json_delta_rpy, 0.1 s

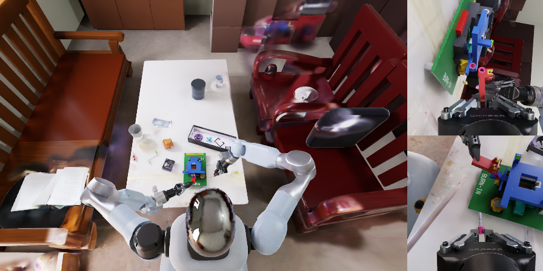R 425 -81 83, -17 42 -89, 95 30 -4, 11. L 372 65 93, 47 -88 -12, 23 -1 97, 10. Camera -90 32 1383, 53 -3 -85, -3 -100 2

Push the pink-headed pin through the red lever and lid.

{"right": {"position": {"x": 2.0, "y": 11.4, "z": 1.5}, "rotation": {"roll": 0.4, "pitch": -0.6, "yaw": -3.9}, "grip": 0.00}, "left": {"grip": 0.00}}
